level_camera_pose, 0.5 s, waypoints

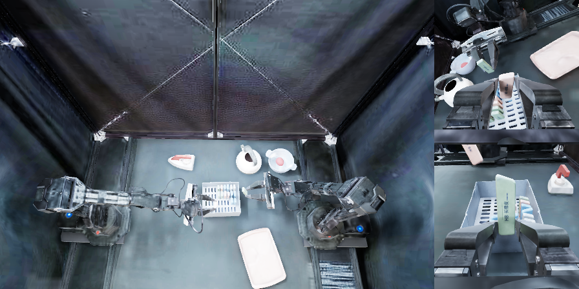R 142 1136 322, -95 31 -1, -1 3 100, 20. L -3 1048 248, 92 39 4, -11 35 -93, 20. Camera 1252, 1 90 44, 100 -1 0
R536784330405531499499503600020 L499762312592539504489535407020

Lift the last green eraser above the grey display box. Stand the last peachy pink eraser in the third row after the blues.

R536784331405531499499503600000 L511779321590541511506514401000
